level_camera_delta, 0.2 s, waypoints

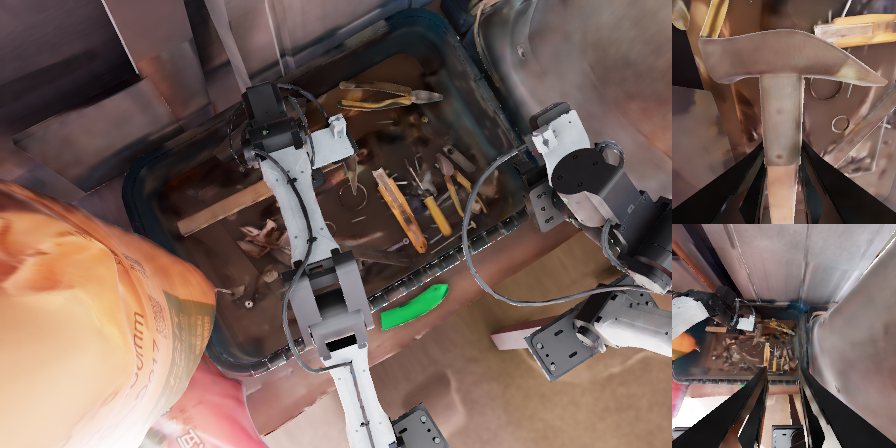R 232 1051 242, -37 71 60, 85 0 52, 35. L -58 1430 306, 16 99 6, 45 -2 -89, 32. Camera 2222, 0 99 15, 100 0 0

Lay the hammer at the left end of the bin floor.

R500500500500500501501 L497490498497429500468
